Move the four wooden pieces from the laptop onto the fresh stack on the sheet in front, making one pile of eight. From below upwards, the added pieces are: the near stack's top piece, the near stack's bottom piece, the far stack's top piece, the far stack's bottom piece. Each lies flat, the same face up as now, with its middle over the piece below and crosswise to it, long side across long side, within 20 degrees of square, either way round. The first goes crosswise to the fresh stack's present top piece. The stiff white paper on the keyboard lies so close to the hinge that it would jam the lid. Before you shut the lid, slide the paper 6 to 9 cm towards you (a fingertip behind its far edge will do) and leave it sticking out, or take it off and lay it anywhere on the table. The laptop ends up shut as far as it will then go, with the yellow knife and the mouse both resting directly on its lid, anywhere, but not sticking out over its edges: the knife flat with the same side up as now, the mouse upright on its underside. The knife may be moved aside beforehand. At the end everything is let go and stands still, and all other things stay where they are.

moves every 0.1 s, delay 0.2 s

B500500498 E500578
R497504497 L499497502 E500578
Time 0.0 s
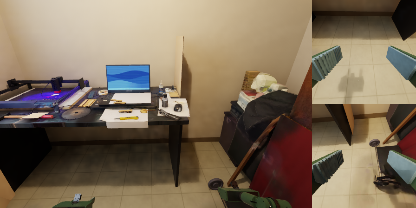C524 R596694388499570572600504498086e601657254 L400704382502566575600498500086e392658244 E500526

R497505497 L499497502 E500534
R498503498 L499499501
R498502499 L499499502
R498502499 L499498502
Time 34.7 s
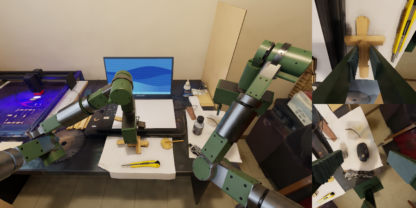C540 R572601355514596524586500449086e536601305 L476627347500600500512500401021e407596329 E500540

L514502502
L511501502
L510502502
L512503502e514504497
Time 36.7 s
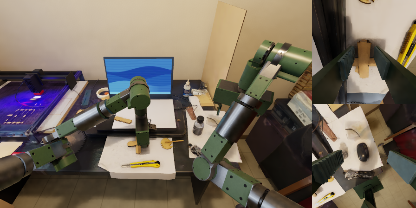C540 R572601355514596524586500449086e536601305 L486632349500600500512500401036e417599327 E500540

L500494500
L500488500
L500485500
L500485500
L500485500
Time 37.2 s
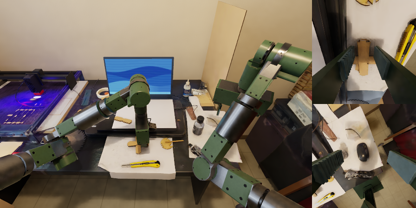C540 R572601355514596524586500449086e536601305 L486630349499600499512499401036e418598327 E500540

L500489500
L500495500
hold
hold
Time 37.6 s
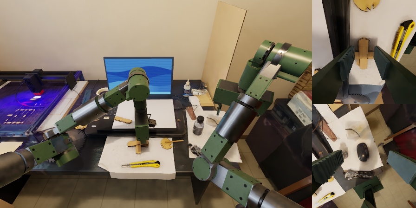C540 R572601355514596524586500449086e536601305 L486625349499600499512500401036e419595328 E500540

hold
L499500503500501500500e499499500
L495500509500504500500e496497501
L490500516500508500500e492495503
L485500523500510500500e489494504
L481499528500511501500e487492504
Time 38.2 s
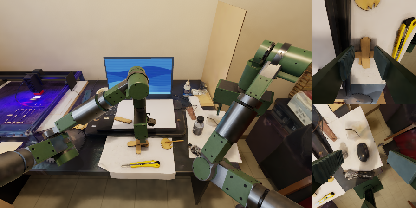C540 R572601355514596524586500449086e536601305 L485625351499600499507499400036e418595329 E500540

L478498531500513501500e486491505
L476498531500514500500e484491504
L475498530500513499500e484492504
L476497528500511500500e485492503
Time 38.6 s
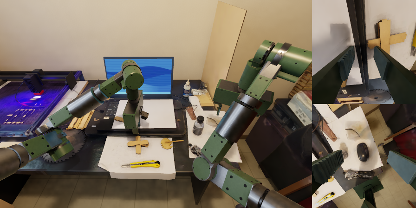C540 R572601355514596524586500449086e536601305 L478625361499600499490499401036e413592330 E500540

L478497524500510500500e488492503
L483498518501508500500e490494502
L490499511501504500500e494497501
L496499505e498498500
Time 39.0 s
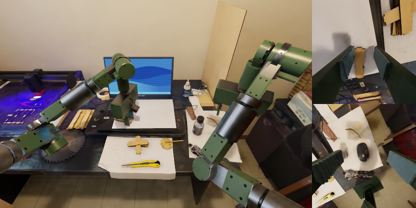C540 R572601355514596524586500449086e536601305 L468624372499600499471499404036e408589332 E500540

hold
hold
hold
hold
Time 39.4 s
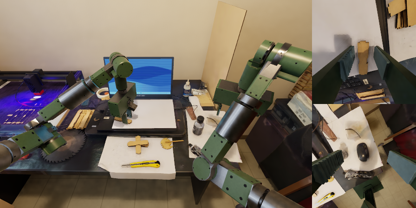C540 R572601355514596524586500449086e536601305 L466624375499600500468500405036e406588332 E500540

L500501500
L500503500
L499504501
L499504501
L499505501
L500505501
L500504500
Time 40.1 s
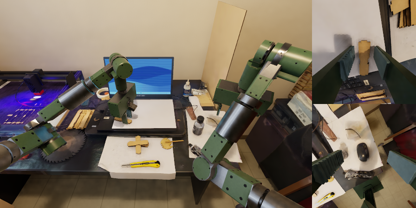C540 R572601355514596524586500449086e536601305 L466625376500600500468500405036e406589332 E500540

hold
hold
hold
hold
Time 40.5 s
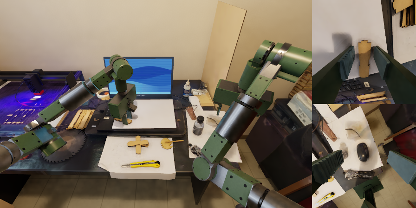C540 R572601355514596524586500449086e536601305 L466627376500600500468500405036e405589332 E500540

L500500500500501500478
L500500500500501500478
L500499500500500500491
L500499500500500500495
L499500500499500500495
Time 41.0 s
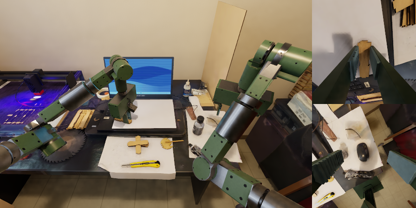C540 R572601355514596524586500449086e536601305 L466627376500600500468500405020e405589332 E500540

L500500500499500500495
L500493500500500500505
L500487500
L500492500
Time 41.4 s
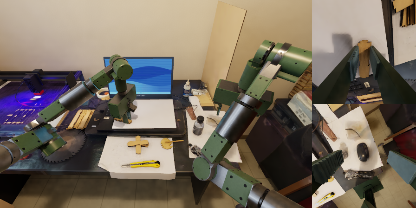C540 R572601355514596524586500449086e536601305 L465627376500600500468499405020e405589332 E500540

L500497500
hold
hold
L502499499500502500500e501500500
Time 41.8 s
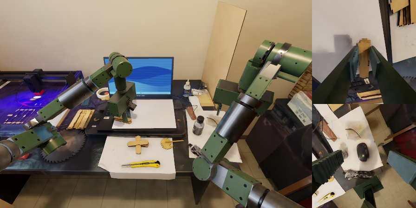C540 R572601355514596524586500449086e536601305 L465624376499600500468500405020e406588332 E500540

L505500495500508500500e502500500
L509500489500516500500e502502499
L512500485500523500500e504503499
L514501481500528500500e505504498
L516501478500531500500e506504498
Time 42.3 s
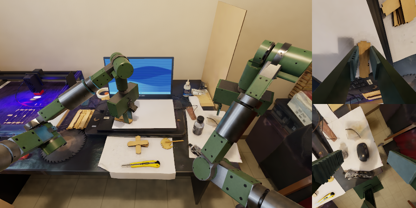C540 R572601355514596524586500449086e536601305 L468624373500600501452500412020e406588332 E500540

L516501476499532500500e507504498
L516500475499533500500e507504498
L514500475500532500500e506504498
L512501477500529500500e506504498
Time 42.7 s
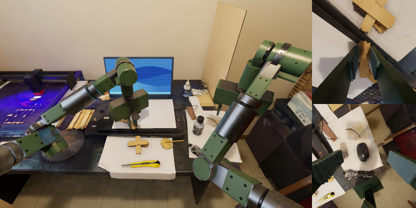C540 R572601355514596524586500449086e536601305 L473624365500600500421500439020e408590331 E500540

L510501481500524500500e505503498
L508500486500518500500e504502499
L504500491499511500500e503501499
L502500496499504500500e501500500
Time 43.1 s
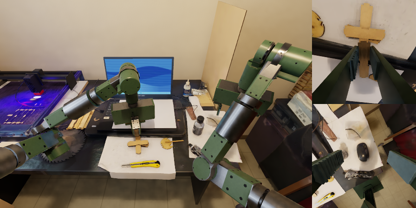C540 R572601355514596524586500449086e536601305 L479625356500600501402500478020e411592331 E500540

hold
hold
hold
hold
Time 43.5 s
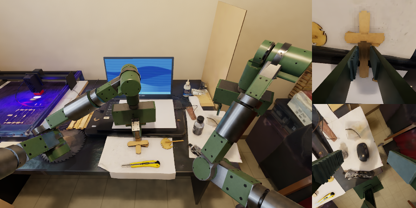C540 R572601355514596524586500449086e536601305 L480625353500600500401500488020e411592330 E500540

L500499494
L501499488
L502500486
L502500486
L502500486
L501500491
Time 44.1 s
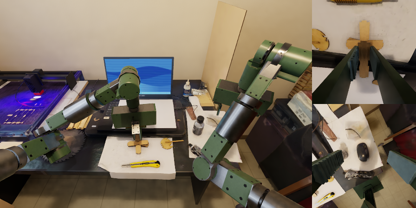C540 R572601355514596524586500449086e536601305 L480625349500600500401500488020e412594330 E500540

L501503491
L501504489
L501503492
L500506497
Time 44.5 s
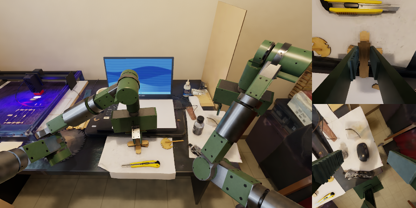C540 R572601355514596524586500449086e536601305 L481625344500600500401500488020e412596329 E500540

L500509499
L500510499
L500509499
L499506500
